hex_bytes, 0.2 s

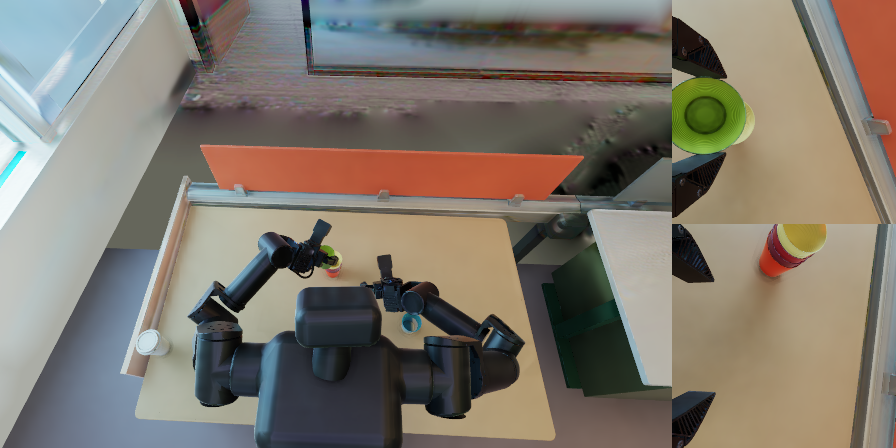R 150 1315 476, -7 87 50, 99 0 14, 103. L -53 1235 561, 26 87 43, 86 0 -51, 76. Camera 1481, -1 87 49, 100 1 0

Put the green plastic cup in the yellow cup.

80080080080080080000F8CF8519017CD80383D60F
